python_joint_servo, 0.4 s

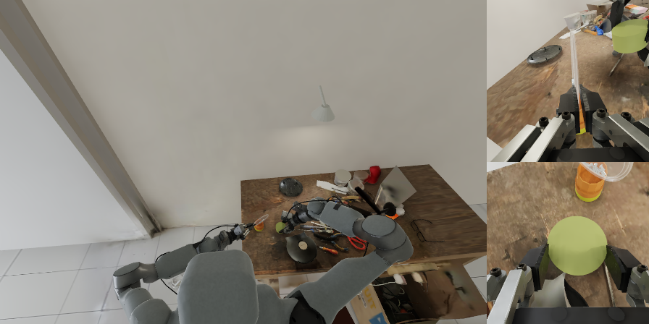R joints -109 -33 44 96 69 -7 -38, 460 -281 123, 17 43 -88, 93 -37 0, 55. L joints 15 -53 54 -99 -41 1 -4, 496 -134 123, 49 -82 -29, -87 -45 -20, 4. Camera -97 -57 1250, 70 -4 -72, -9 -100 -3
right.servo_j([-1.910, -0.577, 0.761, 1.681, 1.207, -0.117, -0.669])
right.gripper.move(0.055)
left.servo_j([0.256, -0.923, 0.940, -1.722, -0.721, 0.014, -0.063])
left.gripper.move(0.004)

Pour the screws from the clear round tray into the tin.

right.gripper.move(0.040)
left.servo_j([0.256, -0.926, 0.931, -1.720, -0.748, 0.023, -0.055])
left.gripper.move(0.000)
